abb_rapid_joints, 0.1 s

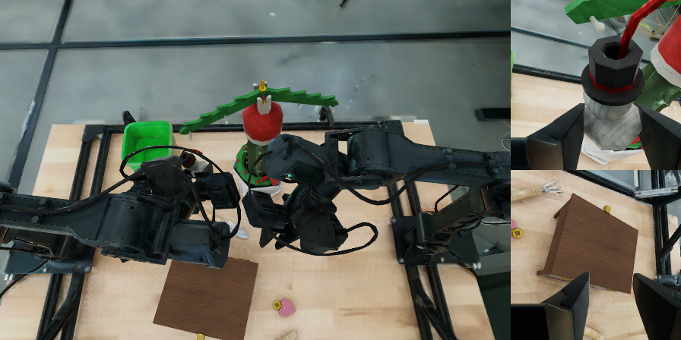R joints -5 96 102 -63 -31 -94, -47 -47 293, -46 50 -73, 1 83 56, 31. L joints -8 103 107 -80 -59 -97, 85 83 318, 83 -25 -50, -7 -93 35, 34. Camera -149 -7 843, 40 -2 -91, -3 -100 1
T_ROB_R: MoveAbsJ [-4.9,96.3,101.6,-62.7,-30.9,-93.9], vmax, fine, tool0;
T_ROB_R: g_MoveTo 30.7;
T_ROB_L: MoveAbsJ [-8.0,102.7,107.3,-80.3,-58.8,-97.0], vmax, fine, tool0;
T_ROB_L: g_MoveTo 33.7;

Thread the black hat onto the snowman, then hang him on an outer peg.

T_ROB_R: g_MoveTo 31.1;
T_ROB_L: MoveAbsJ [-7.3,103.9,109.4,-82.2,-59.0,-98.1], vmax, fine, tool0;
T_ROB_L: g_MoveTo 21.6;
